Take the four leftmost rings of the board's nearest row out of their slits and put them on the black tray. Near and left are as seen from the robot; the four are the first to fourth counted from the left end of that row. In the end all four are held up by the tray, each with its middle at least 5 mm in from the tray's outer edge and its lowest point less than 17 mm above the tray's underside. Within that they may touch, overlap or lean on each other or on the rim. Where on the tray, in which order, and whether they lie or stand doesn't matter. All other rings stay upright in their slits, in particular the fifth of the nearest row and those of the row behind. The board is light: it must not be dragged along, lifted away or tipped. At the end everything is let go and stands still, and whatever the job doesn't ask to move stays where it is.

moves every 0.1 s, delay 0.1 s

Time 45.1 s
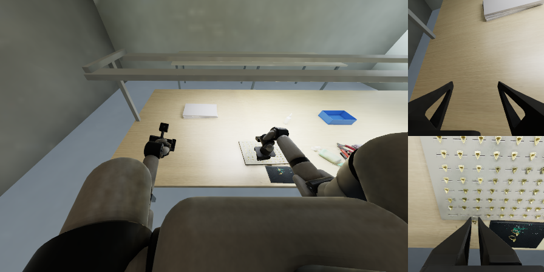C546 R588664351500600508600499503012e588591276 L443637367488566574597522497089e451607249

R501495502
R502493504
R502493504
R501495503
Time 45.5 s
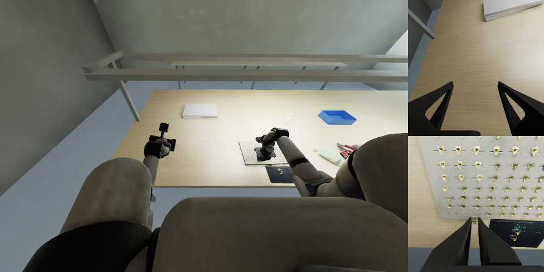C546 R588663351500600508600500503012e588592276 L443637367488566574597522497089e451607249

R501497502
R501498501
hold
R509498493
R517498485
R525499477
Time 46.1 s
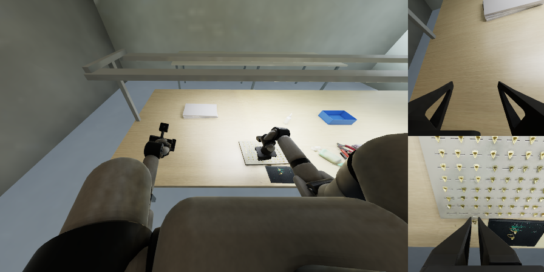C546 R591661351502599510600498503012e590592273 L443637367488566574597522497089e451607249

R526504469
R521504474
R521503477500500501500
R518502479
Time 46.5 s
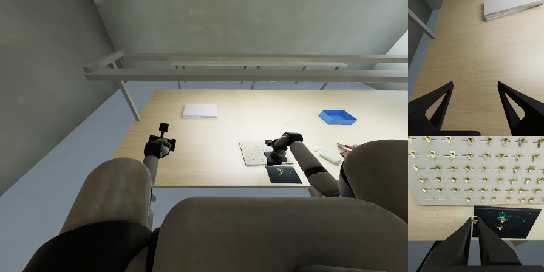C546 R600662341502600509600498503012e597592265 L443637367488566574597522497089e451607249

R518503481
R512504485
R506505491
R505507494
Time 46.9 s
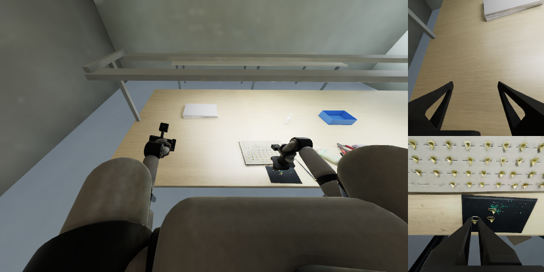C546 R607663335502600509600498503012e602591259 L443637367488566574597522497089e451607249

R504508494
R504506494
R503507494
R502506495
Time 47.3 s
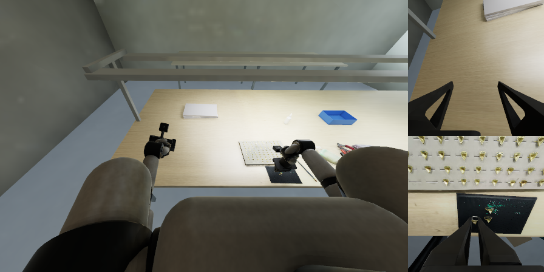C546 R608665334502599510600498503012e603590258 L443637367488566574597522497089e451607249

R501507497
R499508498
R499507498
R500503500
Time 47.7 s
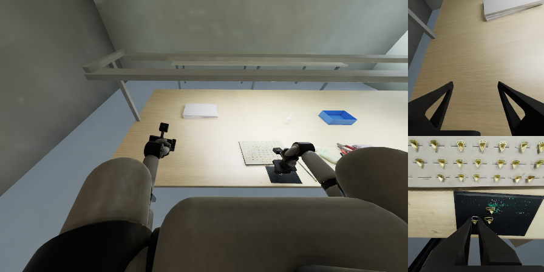C546 R609668333501600509600499502012e603590257 L443637367488566574597522497089e451607249

hold
hold
hold
hold
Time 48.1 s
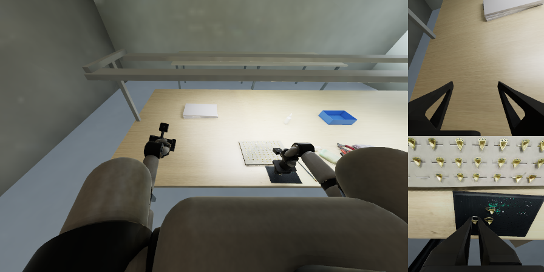C546 R609668333501600509600499502012e603590257 L443637367488566574597522497089e451607249

hold
hold
R500499500500500500514
R500499500500500500511
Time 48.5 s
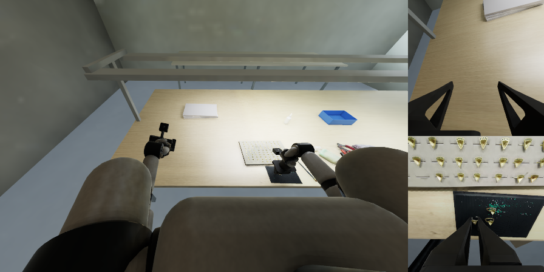C546 R608668333500600509600499502014e603590257 L443637367488566574597522497089e451607249

R500498500500500500507
R500497500
R500492500
R500488500
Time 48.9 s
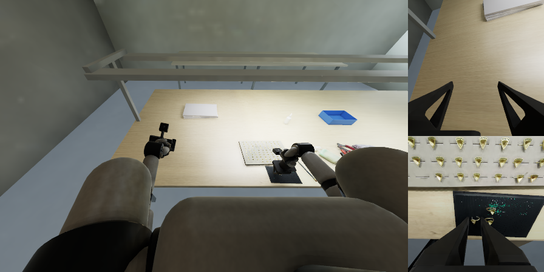C546 R608668333501600510600499503023e603590258 L443637367488566574597522497089e451607249

R492486512
R484488522498500500500
R477492531e486494535
R479492534500500500500
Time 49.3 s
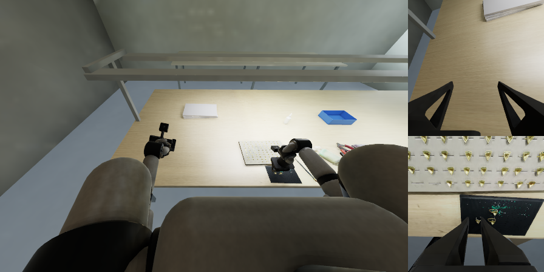C546 R604665338501600507600499503023e601589263 L443637367488566574597522497089e451607249

R484494529500500501500
R484496523499500501500
R490496517
R490496514
